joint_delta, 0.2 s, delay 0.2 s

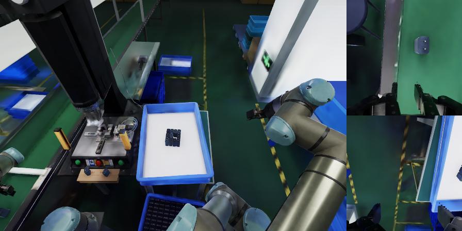R joints 45 -127 111 -95 -70 -40, 376 -438 444, 47 2 -88, -1 100 2, 88. L joints 143 -87 127 -130 -91 56, 148 801 104, 1 0 -100, 4 100 0, 30. Camera -115 -68 997, 67 2 -74, 1 -100 -1

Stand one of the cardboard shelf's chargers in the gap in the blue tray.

L272458563480501316501
